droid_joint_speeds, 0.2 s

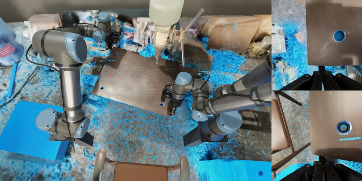R joints -12 -83 -154 -33 110 6, 98 -222 17, -31 10 -95, 90 -29 -33, 1. L joints -101 -128 -87 -55 91 97, 652 223 20, 0 1 -100, -95 30 0, 1. Camera -228 -15 1005, 45 2 -89, 1 -100 -2

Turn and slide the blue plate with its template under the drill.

[0.04, -0.06, 0.04, 0.06, 0.00, 0.10, 1.00, 0.01, -0.03, 0.05, -0.03, 0.00, 0.06, 1.00]
